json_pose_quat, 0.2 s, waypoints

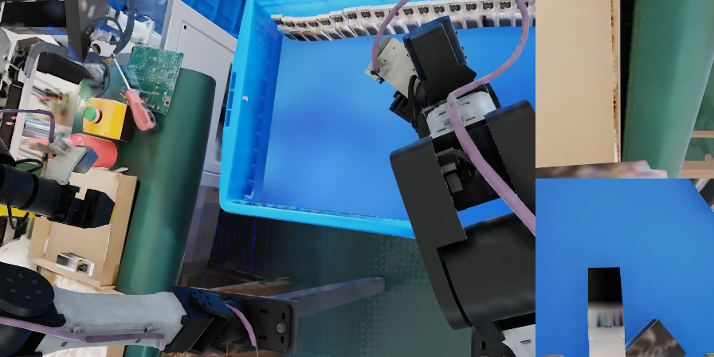R 382 -41 138, 40 45 -80, 80 -59 8, 50. L 165 481 284, -15 3 -99, -11 -99 -1, 81. Camera 147 -192 882, 11 48 -87, 6 -88 -47
{"right": {"position": [0.382, -0.041, 0.138], "rotation": [0.110, -0.841, -0.439, -0.298], "gripper": 0.050}, "left": {"position": [0.165, 0.481, 0.284], "rotation": [0.009, -0.995, 0.056, 0.076], "gripper": 0.081}}

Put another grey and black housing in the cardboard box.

{"right": {"position": [0.372, -0.038, 0.114], "rotation": [0.132, -0.856, -0.429, -0.256]}, "left": {"position": [0.139, 0.517, 0.293], "rotation": [0.002, -0.990, 0.097, 0.100], "gripper": 0.066}}
